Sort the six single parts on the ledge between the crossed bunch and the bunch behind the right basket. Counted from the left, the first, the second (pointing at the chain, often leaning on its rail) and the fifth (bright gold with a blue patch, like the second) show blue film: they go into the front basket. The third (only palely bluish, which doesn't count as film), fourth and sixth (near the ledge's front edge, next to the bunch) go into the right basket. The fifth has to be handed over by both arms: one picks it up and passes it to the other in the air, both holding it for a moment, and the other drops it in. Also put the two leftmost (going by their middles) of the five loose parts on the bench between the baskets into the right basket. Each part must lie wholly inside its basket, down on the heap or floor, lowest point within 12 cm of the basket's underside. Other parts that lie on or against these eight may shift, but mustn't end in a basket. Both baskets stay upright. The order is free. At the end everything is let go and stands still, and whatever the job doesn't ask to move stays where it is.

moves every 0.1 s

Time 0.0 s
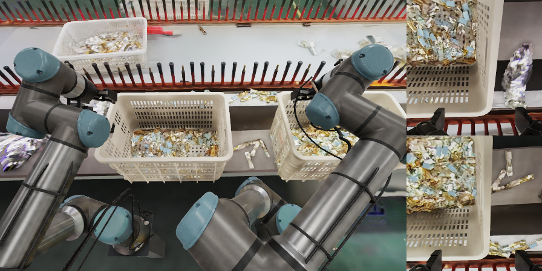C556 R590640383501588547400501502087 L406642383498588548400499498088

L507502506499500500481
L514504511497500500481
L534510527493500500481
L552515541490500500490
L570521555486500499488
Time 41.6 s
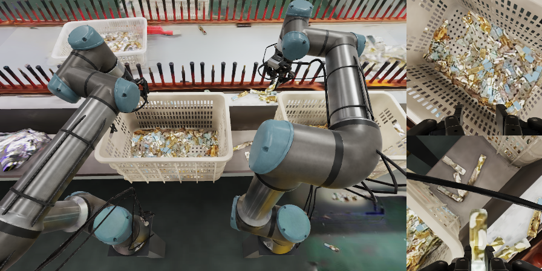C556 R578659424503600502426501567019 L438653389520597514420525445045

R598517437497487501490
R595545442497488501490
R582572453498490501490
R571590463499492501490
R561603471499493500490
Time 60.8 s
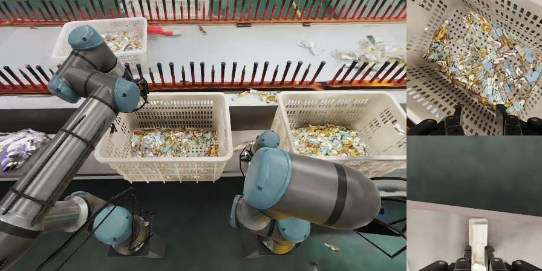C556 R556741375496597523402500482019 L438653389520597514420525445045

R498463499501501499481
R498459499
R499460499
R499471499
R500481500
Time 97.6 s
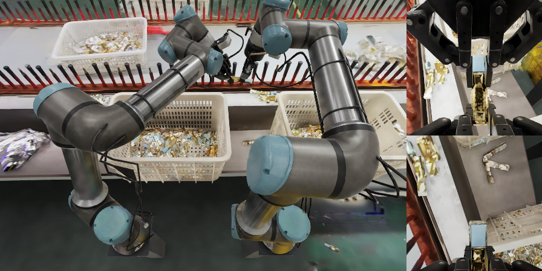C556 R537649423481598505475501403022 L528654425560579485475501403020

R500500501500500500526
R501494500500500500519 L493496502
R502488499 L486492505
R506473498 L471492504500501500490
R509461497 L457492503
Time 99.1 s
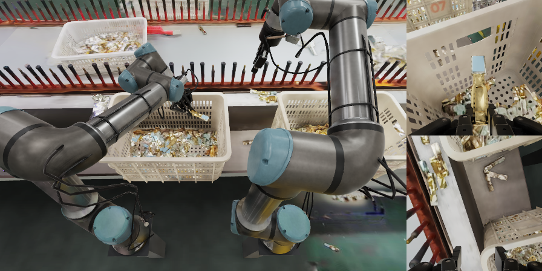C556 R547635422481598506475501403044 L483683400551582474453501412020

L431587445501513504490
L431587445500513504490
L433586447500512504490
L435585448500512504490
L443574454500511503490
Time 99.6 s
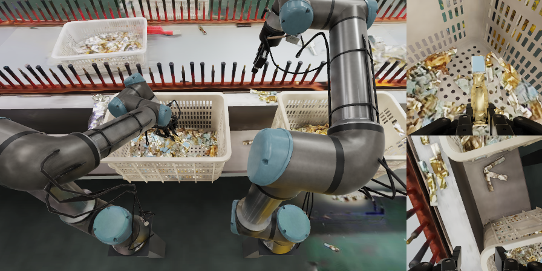C556 R547635422481598505475500403044 L463709383544584468442499418020

L451564461500509503490
L463549470500507502490
L472538477500505502490
L481525485500504501490
L487517490
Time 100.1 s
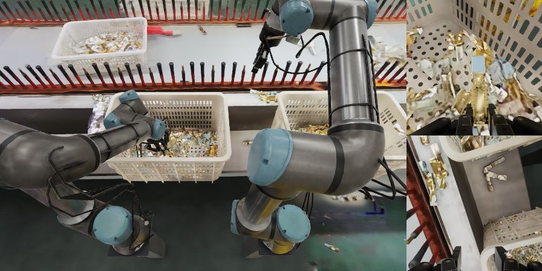C556 R547635422481598505475500403044 L452723374539585465437497423020

L492510494500501500525
L495506497500501500525
L497504498500500500525
L498503499500500500525
L499502499500500500524
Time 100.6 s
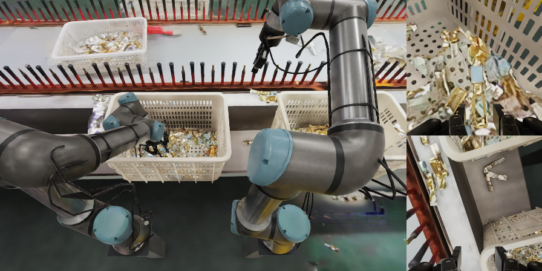C556 R547635422481598505475500403044 L451725373539585464436497423041

L499502500500500500507
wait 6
L500493500
L500486500
L500461500
L501438501
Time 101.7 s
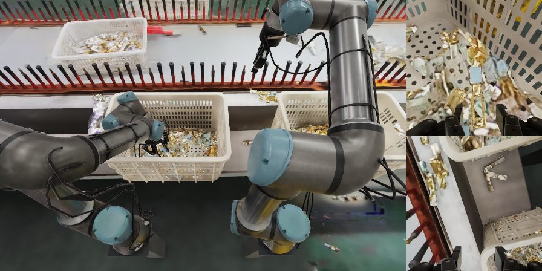C556 R547635422481598506475501403044 L450723373539585464436497423045

L501414501
L501397500
L500386500
L500380499
L500381498
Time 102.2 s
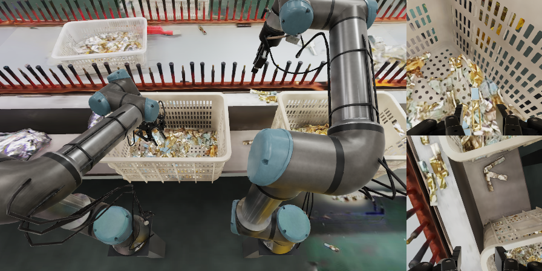C556 R547635422481598506475501403044 L451692374539585464436497423045

L500384498
L500404498
L500423498
L500449498
L500469498
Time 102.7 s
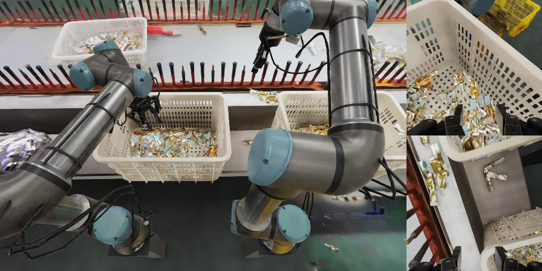C556 R547635422481598506475501403044 L451666374539585464436497423045

L500483499
L500491499
L500495499
L500497499
L500498500
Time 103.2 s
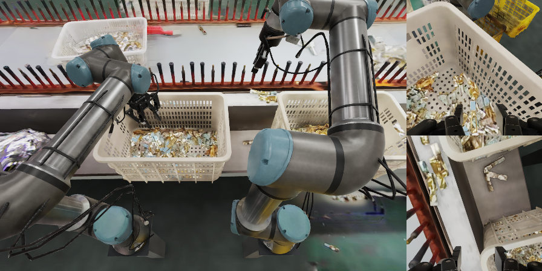C556 R547635422481598506475501403044 L450663373539585464436497423045

hold
hold
hold
hold
hold
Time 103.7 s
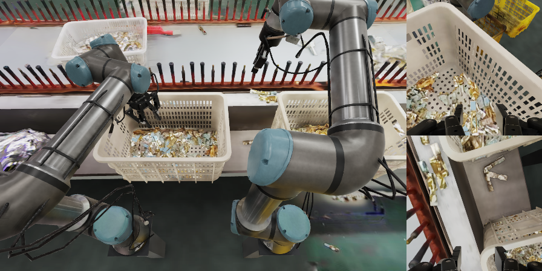C556 R547635422481598506475501403044 L450662373539585464436497423045

hold
hold
hold
hold
hold
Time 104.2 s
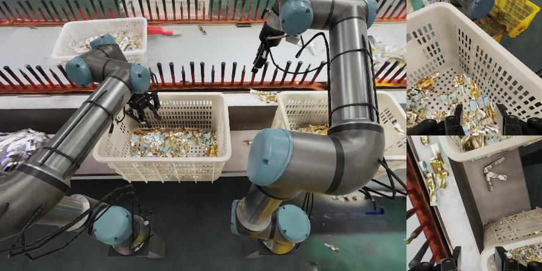C556 R547635422481598506475501403044 L450662374539585464436497423045

hold
hold
hold
hold
hold
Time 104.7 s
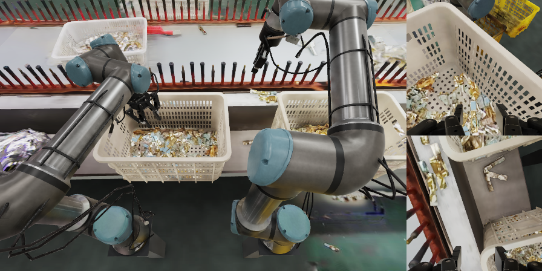C556 R547635422481598506475501403044 L450662374539585464436497423045

done
